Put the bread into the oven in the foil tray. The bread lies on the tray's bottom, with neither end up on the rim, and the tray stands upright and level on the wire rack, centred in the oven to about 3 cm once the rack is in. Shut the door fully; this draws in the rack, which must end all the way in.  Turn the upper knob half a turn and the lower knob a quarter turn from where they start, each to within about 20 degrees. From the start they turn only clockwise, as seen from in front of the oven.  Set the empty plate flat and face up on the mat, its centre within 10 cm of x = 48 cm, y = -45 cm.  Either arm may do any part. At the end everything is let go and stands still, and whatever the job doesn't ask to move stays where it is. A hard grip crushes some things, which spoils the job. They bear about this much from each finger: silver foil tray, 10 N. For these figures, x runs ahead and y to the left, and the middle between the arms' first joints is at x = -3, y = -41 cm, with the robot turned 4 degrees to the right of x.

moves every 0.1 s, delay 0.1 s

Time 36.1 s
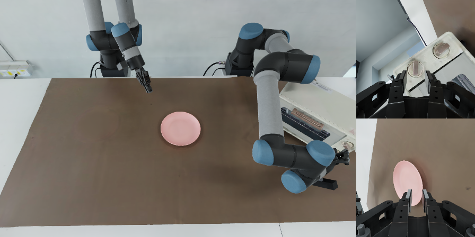C556 R470687415541571442459571558018 L664685336588516546461580546032

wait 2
L499498499
L499498499
L499498499
hold
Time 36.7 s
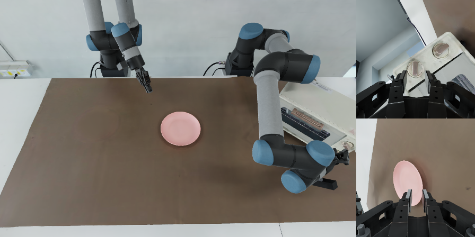C556 R470687415541571442459571558018 L664685336588516546461580546032

hold
hold
hold
hold
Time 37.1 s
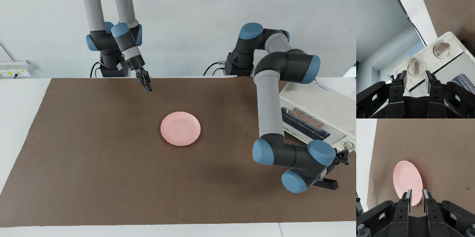C556 R470687415541571442459571558018 L664685336587517546461580546032

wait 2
L505502502
L510503504500499499500
L516504507
L522503510499497498500
L524503511499497498500
L525502511499496498500
